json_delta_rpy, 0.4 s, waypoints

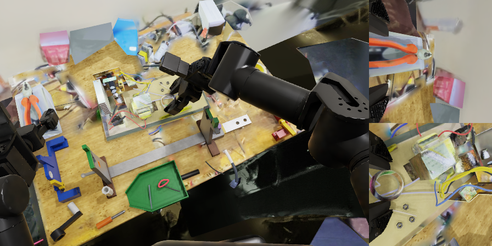R 595 -17 27, 22 50 -84, 91 -41 0, 50. L 577 387 120, 82 14 -56, 17 -98 2, 75. Camera 157 24 823, 40 -9 -91, -21 -98 0

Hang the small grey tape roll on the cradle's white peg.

{"right": {"position": {"x": 0.0, "y": 0.1, "z": 0.0}, "grip": 0.08}, "left": {"position": {"x": -30.1, "y": -29.7, "z": 42.6}, "rotation": {"roll": -0.5, "pitch": -1.5, "yaw": -10.1}, "grip": 0.92}}
